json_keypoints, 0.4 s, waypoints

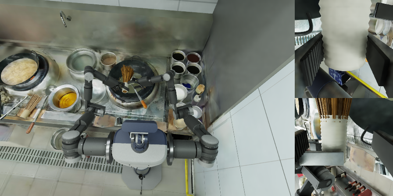R 518 101 321, 15 79 -60, -3 -60 -80, 74. L 483 146 295, -1 -68 -74, 1 -74 68, 43. Camera -173 -29 1378, 48 0 -88, 3 -100 2
{"right": {"points": [499.5, 6.6, 392.8, 519.3, 129.3, 358.7, 516.8, 73.1, 283.8]}, "left": {"points": [484.5, 227.5, 382.9, 483.4, 122.8, 316.2, 483.0, 169.5, 273.2]}}

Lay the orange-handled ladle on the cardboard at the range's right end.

{"right": {"points": [522.3, -4.9, 395.9, 523.7, 101.0, 322.1, 538.3, 22.6, 270.8]}, "left": {"points": [463.1, 335.7, 395.6, 473.9, 274.9, 292.2, 470.2, 292.5, 283.4]}}
